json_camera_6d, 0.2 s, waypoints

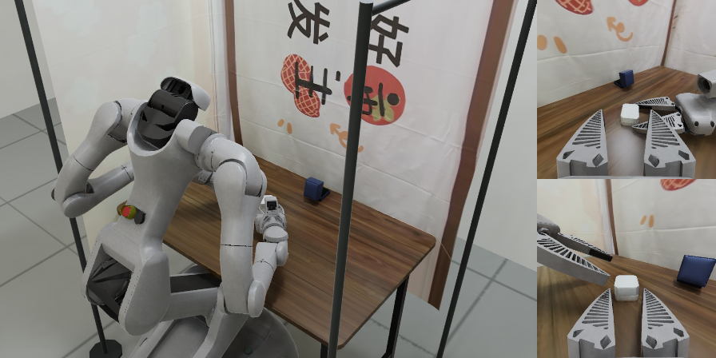R -5 104 2020, -9 -28 96, 100 -5 8, 68. L -54 41 2008, 84 32 43, 20 56 -80, 99. Camera 1244, 0 -83 -56
{"right": {"position": [-0.005, 0.104, 2.020], "rotation": [-0.031, -0.959, -0.280, 0.996, -0.054, 0.075], "gripper": 0.068}, "left": {"position": [-0.054, 0.041, 2.008], "rotation": [0.498, -0.765, -0.409, 0.203, 0.561, -0.802], "gripper": 0.099}}

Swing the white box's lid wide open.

{"right": {"position": [-0.004, 0.104, 2.020], "rotation": [-0.030, -0.960, -0.280, 0.996, -0.053, 0.075], "gripper": 0.068}, "left": {"position": [-0.039, 0.046, 2.007], "rotation": [0.535, -0.730, -0.425, 0.117, 0.562, -0.819], "gripper": 0.101}}
